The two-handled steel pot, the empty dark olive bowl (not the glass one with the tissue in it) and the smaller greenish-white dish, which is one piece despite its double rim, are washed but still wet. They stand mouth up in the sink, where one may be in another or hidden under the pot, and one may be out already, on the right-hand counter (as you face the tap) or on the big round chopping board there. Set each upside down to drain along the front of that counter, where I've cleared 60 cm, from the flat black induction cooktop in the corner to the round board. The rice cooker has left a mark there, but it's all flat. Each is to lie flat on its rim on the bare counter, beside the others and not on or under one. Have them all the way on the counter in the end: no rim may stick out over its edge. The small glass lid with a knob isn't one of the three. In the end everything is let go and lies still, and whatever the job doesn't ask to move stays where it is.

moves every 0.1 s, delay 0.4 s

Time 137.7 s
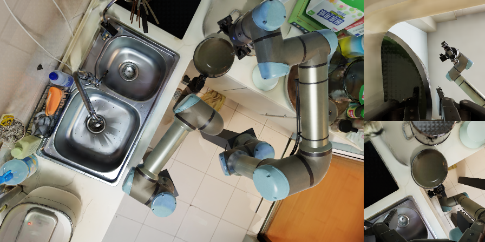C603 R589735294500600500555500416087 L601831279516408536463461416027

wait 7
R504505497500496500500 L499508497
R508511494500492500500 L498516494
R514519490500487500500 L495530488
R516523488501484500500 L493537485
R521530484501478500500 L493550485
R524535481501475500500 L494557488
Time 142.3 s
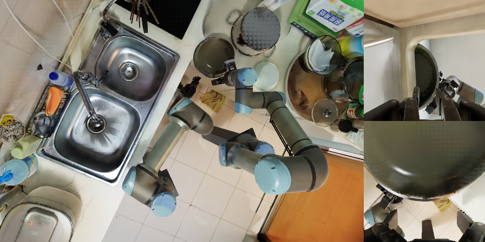C603 R620836270498600505596500527087 L598867272516408537463460416027

R494499512
R494499514
R493499515
R492499518
R492499519
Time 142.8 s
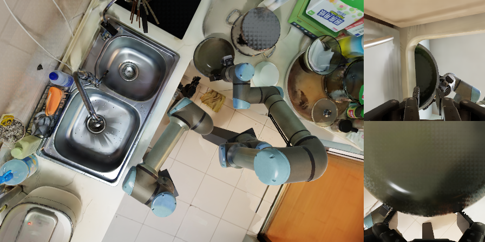C603 R618837275498600505596500527087 L598867272516408537463460416027

R492499522
R493499523
R493499526
R493499527
R494500527
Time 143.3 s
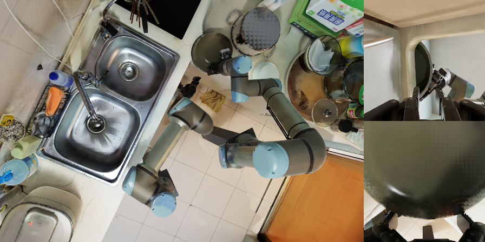C603 R614837283498600505596500527087 L598867272516408537463460416027

R495500526
R496500522
R497500519
R498501514
R499500512
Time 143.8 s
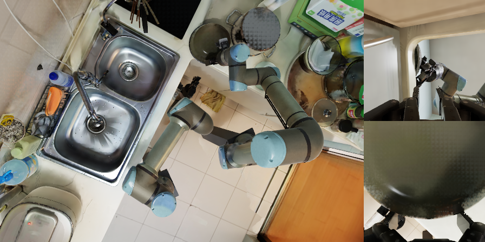C603 R612836295498600505596500527087 L598867272516408537463460416027

R499500506
R499500503
hold
hold
hold
